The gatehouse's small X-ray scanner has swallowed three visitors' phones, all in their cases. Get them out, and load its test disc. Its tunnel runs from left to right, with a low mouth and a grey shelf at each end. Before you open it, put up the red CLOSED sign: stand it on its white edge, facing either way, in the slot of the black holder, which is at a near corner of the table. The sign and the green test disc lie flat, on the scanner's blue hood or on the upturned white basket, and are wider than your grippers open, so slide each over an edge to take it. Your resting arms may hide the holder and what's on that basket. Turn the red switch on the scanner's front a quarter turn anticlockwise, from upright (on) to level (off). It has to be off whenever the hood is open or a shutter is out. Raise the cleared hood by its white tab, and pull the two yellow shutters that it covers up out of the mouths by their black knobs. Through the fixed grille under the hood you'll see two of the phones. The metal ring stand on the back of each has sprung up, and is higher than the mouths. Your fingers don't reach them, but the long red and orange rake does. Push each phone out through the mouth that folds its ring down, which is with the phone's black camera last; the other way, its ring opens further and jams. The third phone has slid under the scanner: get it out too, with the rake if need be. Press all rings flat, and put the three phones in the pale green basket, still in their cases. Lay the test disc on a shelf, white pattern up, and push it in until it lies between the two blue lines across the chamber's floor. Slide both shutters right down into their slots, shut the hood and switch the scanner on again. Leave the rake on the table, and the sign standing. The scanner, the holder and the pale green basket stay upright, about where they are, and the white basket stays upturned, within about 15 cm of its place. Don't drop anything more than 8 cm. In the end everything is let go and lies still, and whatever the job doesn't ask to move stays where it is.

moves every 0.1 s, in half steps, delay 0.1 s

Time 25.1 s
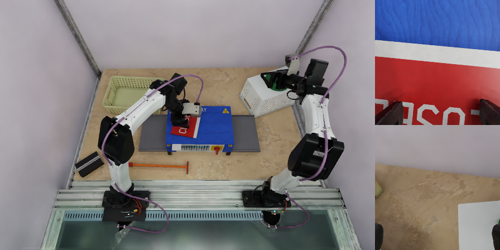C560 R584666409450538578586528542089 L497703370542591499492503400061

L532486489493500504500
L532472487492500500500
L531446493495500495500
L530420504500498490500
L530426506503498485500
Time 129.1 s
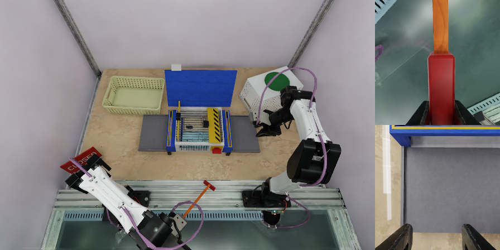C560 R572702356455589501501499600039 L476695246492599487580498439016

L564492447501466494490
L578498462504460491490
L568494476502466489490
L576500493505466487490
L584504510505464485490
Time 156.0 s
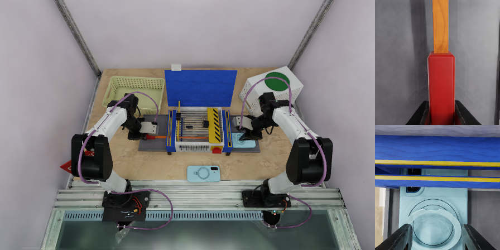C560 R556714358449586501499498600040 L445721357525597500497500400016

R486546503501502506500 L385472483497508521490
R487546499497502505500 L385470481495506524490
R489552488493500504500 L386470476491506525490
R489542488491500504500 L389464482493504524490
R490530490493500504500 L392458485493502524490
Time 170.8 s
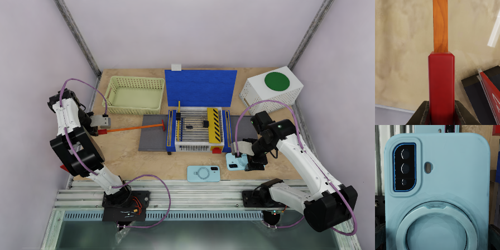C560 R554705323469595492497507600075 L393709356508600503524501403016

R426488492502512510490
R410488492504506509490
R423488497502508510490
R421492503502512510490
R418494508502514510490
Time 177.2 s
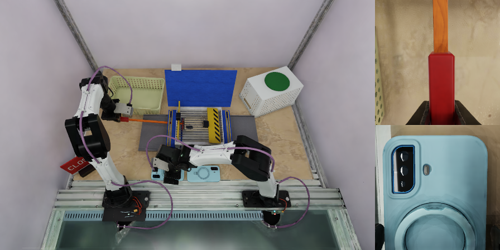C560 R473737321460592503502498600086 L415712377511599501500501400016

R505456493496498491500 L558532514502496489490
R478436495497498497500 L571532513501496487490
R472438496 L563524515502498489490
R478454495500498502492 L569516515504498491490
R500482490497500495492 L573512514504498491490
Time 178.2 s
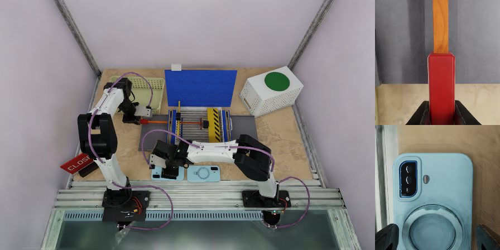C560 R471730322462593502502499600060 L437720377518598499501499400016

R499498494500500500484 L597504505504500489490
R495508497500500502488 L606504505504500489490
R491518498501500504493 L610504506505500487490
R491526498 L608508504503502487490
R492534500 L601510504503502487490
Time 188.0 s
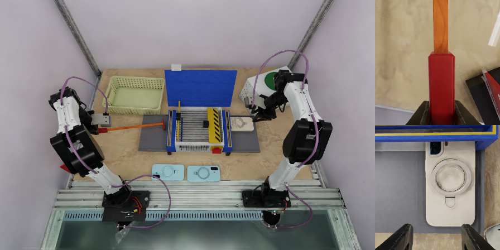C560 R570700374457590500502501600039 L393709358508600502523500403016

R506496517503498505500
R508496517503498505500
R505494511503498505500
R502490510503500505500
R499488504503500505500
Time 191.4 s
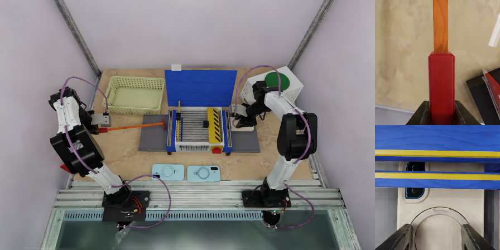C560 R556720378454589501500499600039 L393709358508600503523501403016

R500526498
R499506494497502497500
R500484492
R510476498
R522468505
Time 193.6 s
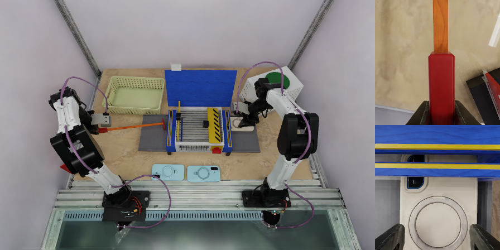C560 R558717378455589500500500600065 L393709358508600503523501403016

R498498502502500502512
R498498500502500502507
hold
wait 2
R500510498
R500520498
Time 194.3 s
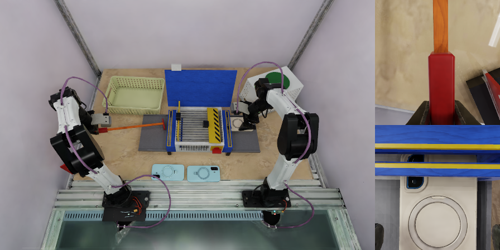C560 R558717379455589500500500600088 L393709358508600503523501403016

R501522496
R499526494
R499526496
R499528496
R499522496
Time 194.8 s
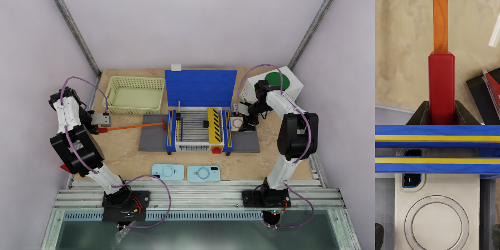C560 R558720379455589501500499600088 L393709358508600503523501403016

R497524497
R497526497
R497530495
R496528493
R496526493494500499500
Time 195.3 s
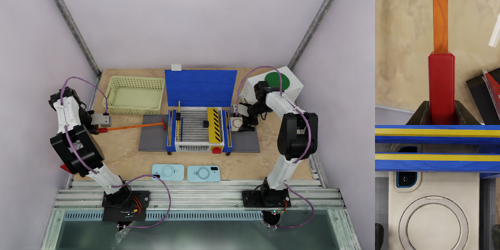C560 R558721379455589503500497600088 L393709358508600503523501403016

R496522493494500499500
R498522492492500500500
R498522490492500500500
R498522490492500500500
R498520490492500500500
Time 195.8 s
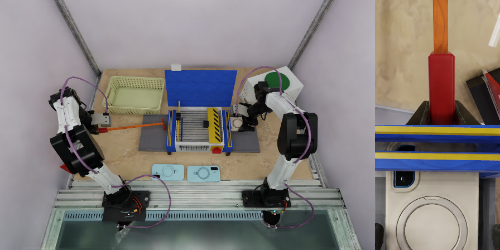C560 R558722379455589503500497600088 L393709358508600503523501403016

R498516492494500499500
R497510497
R498504498
hold
hold
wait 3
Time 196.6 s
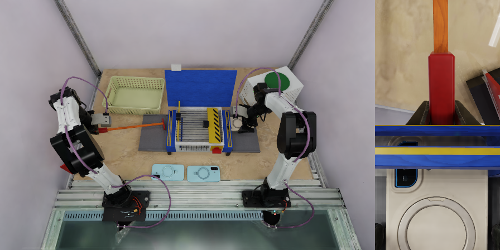C560 R558724379455589501501499600088 L393709358508600503523501403016

hold
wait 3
R502502498500500500492
R502502498500500500492
R500502500500500500484
R502502500500498500484
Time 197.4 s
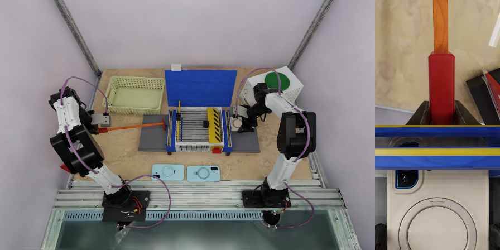C560 R558724378455589501501500600079 L393709358508600503523501403016

R502502500500498498484
R504502499500498498484
R504502499500500498492
R502502500500500498492
R523498491498496498492
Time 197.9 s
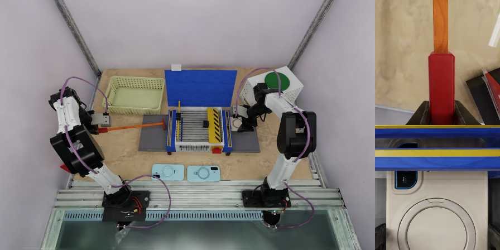C560 R558724378454589501501500600075 L393709358508600503523501403016

R542494484496494499490
R555482479492494500490
R568470476489498498490
R564438482489502498490
R550410485491504498490
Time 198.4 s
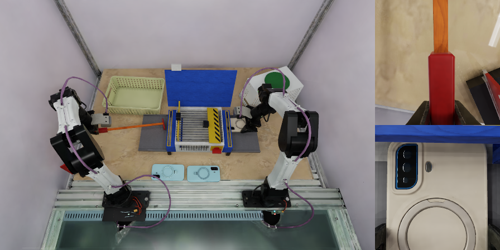C560 R563724377453588498499502600075 L393709358508600503523501403016

R527370482501508504490
R507338476511510512490
R498360474511508512490
R488344458516514515490
R479334445520518518490
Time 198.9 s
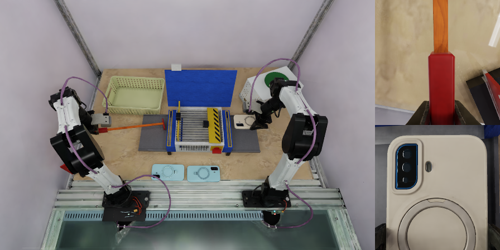C560 R570711375455589497504505600075 L393709358508600503523501403016

R477362452517516519490
R466358438517520521490
R456362430515520519490
R433364419512520518490
R440388432510516516490
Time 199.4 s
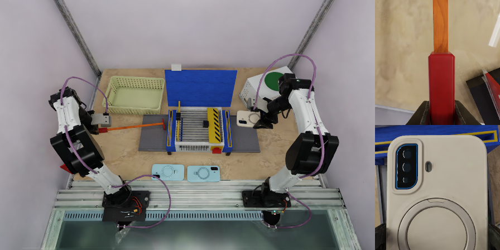C560 R569693366454588508513497599075 L393709358508600503523501403016

R422396425507512515490
R419416432505510513490
R411422434505508511490
R414424435508508508490
R419432440508508506490
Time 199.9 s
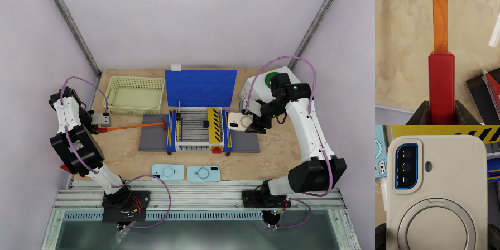C560 R554681355452587510515496599075 L393709358508600503523501403016

R420440446508508506490
R419444451510508506490
R440446468512510508490
R439448475515510511490
R435452476515508513490
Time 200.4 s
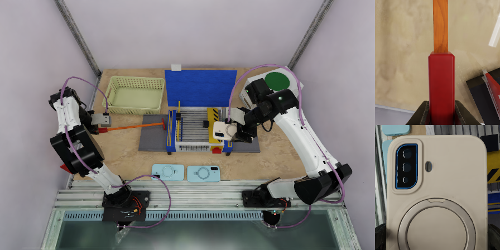C560 R540679344456589506513500599075 L393709358508600503523501403016

R419452469516504515490
R428452471516502517490
R431460475514504517490
R429470477512506516490
R417476469510502516490
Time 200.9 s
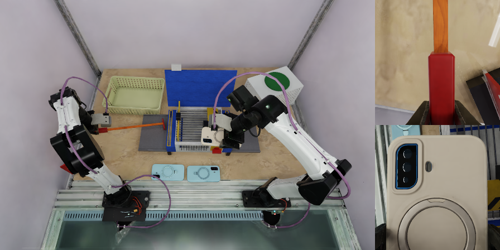C560 R528679337457590506510499599075 L393709358508600503523501403016

R427476475510502516490
R426484482508504517490
R423492485508504517490
R413498477506502517490
R422490483506502519490
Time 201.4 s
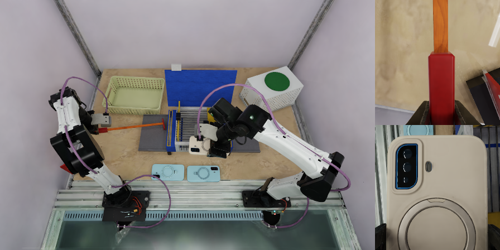C560 R516683330458591504507499600075 L393709358508600503523501403016

R421492485506504519490
R417494488507504521490
R408500482507502521490
R419494485507502521490
R418494490507502523490
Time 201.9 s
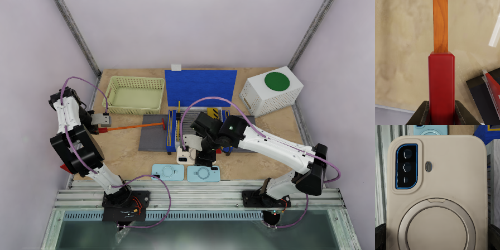C560 R504692324460592502504500600075 L393709358508600503523501403016

R416494490507504523490
R407502486505502523490
R418496490505502523490
R420500491505502523490
R423504493505502521490
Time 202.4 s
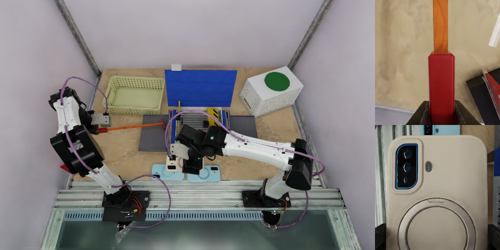C560 R493701320461592501503500600075 L393709358508600503523501403016

R413512489505500521490
R426502492502500520490
R425504496503500522490
R422502501506500525490
R414508501506500527490
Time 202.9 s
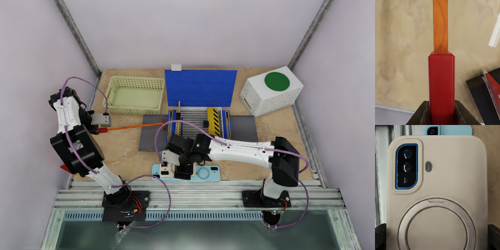C560 R485712318463593500502501600075 L393709358508600503523501403016

R422504499506500525490
R433500505503500524490
R444490508503502524490
R449486511503502524490
R455486510503502522490
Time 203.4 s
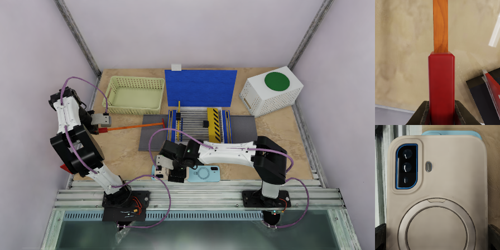C560 R479723318462593500501500600075 L393709358508600503523501403016

R457482510502502520490
R457476510502502520490
R459472511502502520490
R459470511502502520490
R461470511502502520490
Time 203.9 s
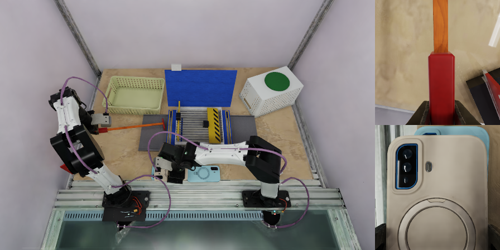C560 R477728318463593500501501600075 L393709358508600503523501403016

R461472511502502520490
R463468510502502520490
R465462510502502520490
R465456508502502520490
R465454508503502522490
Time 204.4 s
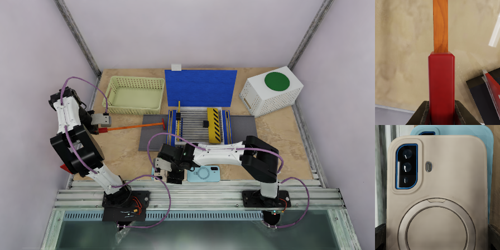C560 R477731318463593500501501600075 L393709358508600503523501403016

R467454507502502520490
R467454509502502520490
R469456507502502518490
R473458506502500516490
R478460503501500514490
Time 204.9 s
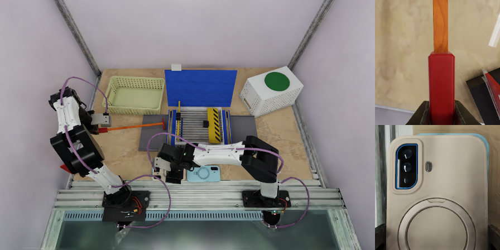C560 R475730319460592500501500600075 L393709358508600503523501403016

R482464502501500512490
R484466502500500510490
R486472501502500508490
R492484500
hold
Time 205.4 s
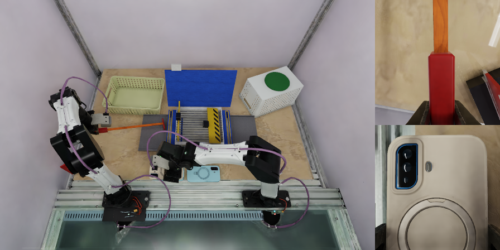C560 R472725319455589501502499600075 L393709358508600503523501403016

R504506501
R504508501
R504508501
R504508499
R504508499
R504508499
R504508499
R504508501
R504506501
R499530506500500500490 L509478486493500497490
R496554511500498502490 L517454474488500492490
R500566510 L513428487494502493490
R510578508499498494490 L507410505503502495490
R513570505498498492490 L506426509505502497490
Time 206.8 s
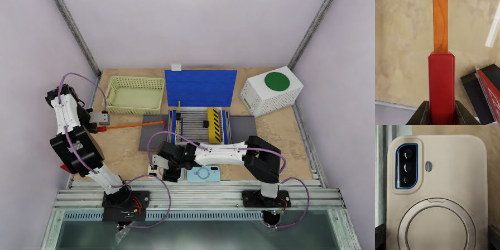C560 R471727320452588502502499600075 L393702358508600502523500403016

R509550502499498494490 L491436496515494493490
R506536501 L476444483522486489490
R506530501 L474454483521486491490
R508530500 L487456478530484489490
R510532500499496494490 L506462474537484483490
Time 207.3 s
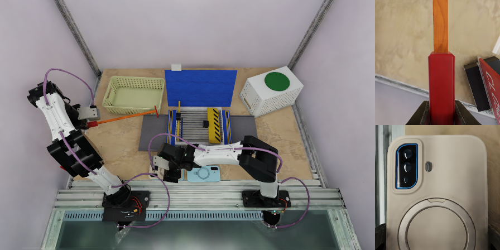C560 R471731321453588502503499600075 L388692356510599512533509406016

R510530500499496494514 L537476473540486470490
R508522500499498496512 L555486479541488462490
R506512499499498496509 L581488506537498457490
R509512496 L597488523535502453490
R511512495499500494500 L580484529528504461490
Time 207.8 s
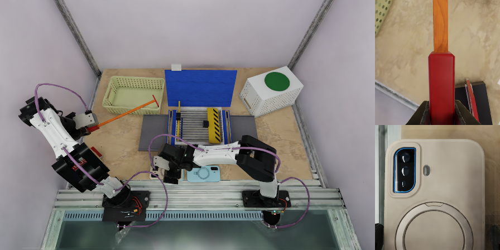C560 R471733321453588502501499600086 L395689349524592531546517413016

R523496493495502489500 L585478530522502462490
R537478490494504483500 L591470531520500461490
R540468487494504481500 L592472526516500460490
R528432486497508486500 L593464522514496460490
R505394487500512498500 L592460518512494460490
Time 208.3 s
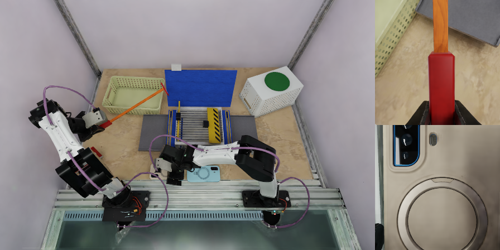C560 R476736320461592499501501600086 L410687353542581540548517414016

R498368482501514504500 L596456517507494459490
R495382487503514505500 L575462514507494466490
R507380486505526505500 L587448511504492462490
R524382490505540503500 L602438506503488458490
R539394493504548501500 L610428498503488458490
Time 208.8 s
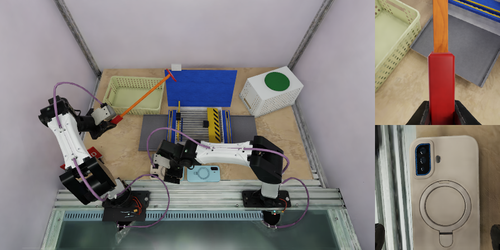C560 R476721318460592501508502600086 L424681354554572543553511416016

R544400496505550505500 L601422492504484462490
R545418498507548505500 L584424491502482465490
R551436499504548501492 L577434489499482467490
R559450497504550499492 L576438483498484472490
R563460498503548497484 L568444483498484474490
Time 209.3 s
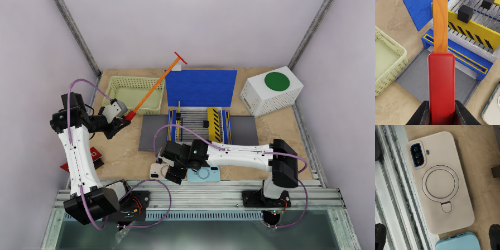C560 R482708317460591513532501595081 L442669350561563549560504420016

R569466499503546497484 L568464474498490480490
R571468498504546499484 L567484471495496487490
R574470500504546499484 L569500468492500492490
R559472499506536499484 L544500486495498495490
R564472500503536497484 L536520494494498501490
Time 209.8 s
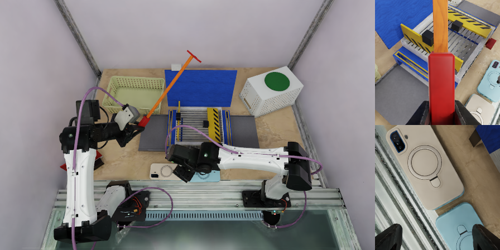C560 R491705316465591521553501585053 L457664339567559545559496419016

R574476502503540497484 L532538497492502508490
R584478502503540495485 L539552493490508510490
R598476500503546495491 L536558494493510516490
R605474501501548494500 L529560500496508517490
R599480502501544494500 L522552507500506516490
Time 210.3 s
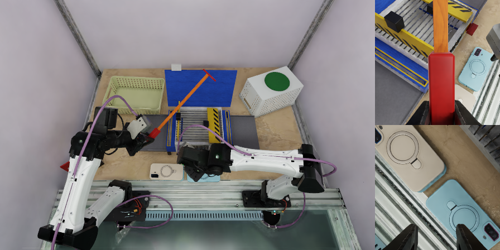C560 R502702316471592526569501573031 L465674332567567533552490416016

R603482503500548492500 L518552506500508518490
R610484504500550490500 L518554506502510520490
R599486504502546489500 L516548507504510518490
R603484503502548491500 L516556500505512521490
R607482503503550493500 L514562499506514525490
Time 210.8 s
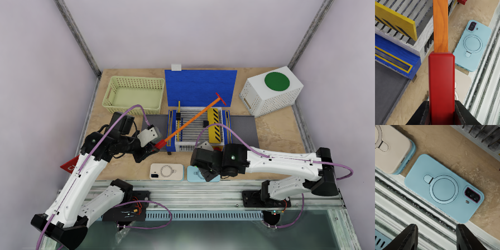C560 R517700315479594528584502555031 L468686328560577522546490412016

R587486505505540493500 L513548505506512519490
R595486503505544493500 L509550504507512521490
R601488502504548491500 L507554505507512521490
R591492504504542491500 L509546504506512519490
R597486503506544490500 L507554496505516521490
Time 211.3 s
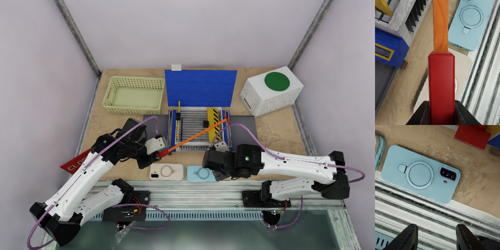C560 R530698314486595529594503534031 L469697323550585514537493407016

R599486502506544492500 L507554494505518521490
R585490503506536490500 L507546496506516517490
R565492506508526490500 L503544497508518519490
R543494509508516490500 L500540502510518518490
R531496509508512490500 L500544498510520518490
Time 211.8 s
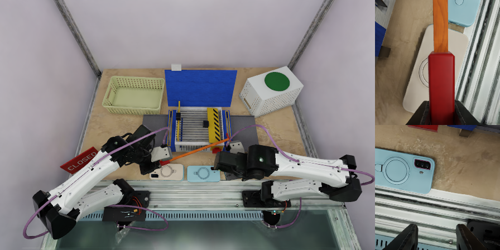C560 R540696312492595530598503518031 L468706318539592507529495404016

R529496510508510492500 L501532504509516514490
R527496510508508492500 L504526507508514510490
R523496509508506492500 L506520507508512508490
R518496506507504494500 L505522503508514508490
R511496504 L505522503508512508490
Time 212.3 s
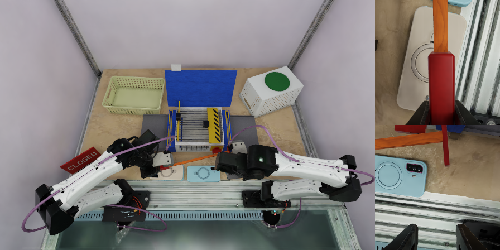C560 R542696313496594533599500513031 L466712316531595504521497402016

R504498501 L505520505508512506490
L505520505508512506490
R497500497 L505520505506512507490
R495500497 L507516505505510505490
R495500497 L508512508507508503490
